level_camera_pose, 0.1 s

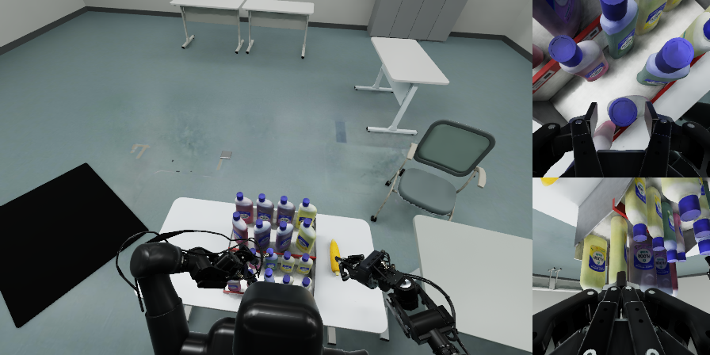R 303 913 370, -49 60 63, -79 1 -62, 0. L -45 1027 359, 29 92 26, 66 1 -76, 54. Camera 1223, 2 76 65, 100 -3 0
R576728342451560563421501438000 L489757340529592526566501424054

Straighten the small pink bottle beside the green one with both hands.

R568729341447560559426501433000 L488755340533591525560500420054
